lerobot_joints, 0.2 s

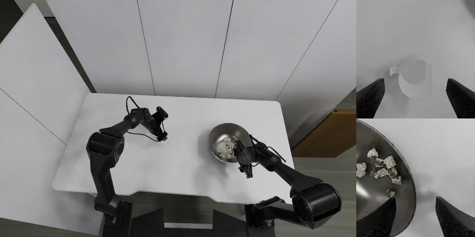R joints 21 74 -31 -2 38 98, 212 -231 111, 21 6 -98, -95 -22 -22, 52. L joints -18 110 -69 -18 42 45, 367 144 95, 13 -25 -96, -76 -64 6, 85. Camera -143 16 1044, 53 3 -85, 2 -100 -3
{"right_j1.pos": 21.2, "right_j2.pos": 74.4, "right_j3.pos": -31.5, "right_j4.pos": -2.5, "right_j5.pos": 38.4, "right_j6.pos": 97.7, "right_grip.pos": 52, "left_j1.pos": -17.9, "left_j2.pos": 109.8, "left_j3.pos": -68.8, "left_j4.pos": -18.2, "left_j5.pos": 41.7, "left_j6.pos": 44.9, "left_grip.pos": 85}

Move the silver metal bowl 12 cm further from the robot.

{"right_j1.pos": 21.3, "right_j2.pos": 77.7, "right_j3.pos": -29.6, "right_j4.pos": -4.7, "right_j5.pos": 32.0, "right_j6.pos": 99.0, "right_grip.pos": 52, "left_j1.pos": -16.6, "left_j2.pos": 105.3, "left_j3.pos": -71.9, "left_j4.pos": -16.1, "left_j5.pos": 49.7, "left_j6.pos": 42.8, "left_grip.pos": 86}
